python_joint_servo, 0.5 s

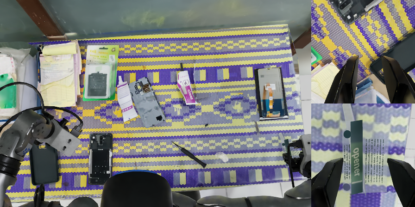R joints -19 -92 83 39 101 -7 44, 127 -450 17, 39 4 -92, 5 -100 -2, 53. L joints -86 103 -81 -14 -14 -18 -78, 203 233 120, -8 -11 -99, -81 59 0, 28. Camera 109 -22 937, 21 -1 -98, -4 -100 0
right.servo_j([-0.327, -1.602, 1.442, 0.679, 1.758, -0.128, 0.764])
right.gripper.move(0.053)
left.servo_j([-1.502, 1.796, -1.418, -0.236, -0.245, -0.310, -1.356])
left.gripper.move(0.028)

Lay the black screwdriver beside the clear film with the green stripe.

right.servo_j([-0.299, -1.583, 1.371, 0.729, 1.719, -0.102, 0.788])
right.gripper.move(0.069)
left.gripper.move(0.030)
